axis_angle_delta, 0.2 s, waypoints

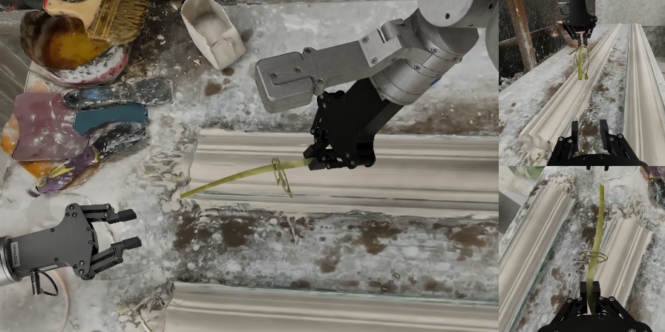R 407 -143 169, -28 58 -77, 90 43 0, 7. L 329 88 117, 32 -94 -11, -95 -32 -1, 28. Camera 150 -231 866, 32 22 -92, 9 -98 -20

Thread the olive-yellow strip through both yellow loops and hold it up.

right rotation: -0.69 0.47 0.55 0.1; gripper: 0.3
left position: -0.3 0.6 0.4; rotation: -0.90 0.36 0.23 0.3; gripper: 2.8
